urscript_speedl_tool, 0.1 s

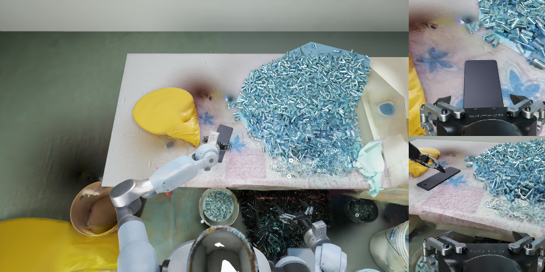R 348 1163 258, -22 59 78, 97 2 25, 103. L 59 1231 595, 22 76 61, 94 0 -34, 103. Camera 1272, -1 89 45, 100 1 0

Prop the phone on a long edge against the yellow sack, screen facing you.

speedl(in_tool([0.000, 0.000, 0.000, 0.00, 0.00, 0.00]), a=5) # right
rq_move(0) # right
speedl(in_tool([-0.011, 0.008, 0.011, 0.00, 0.00, 0.00]), a=5) # left
rq_move(0) # left
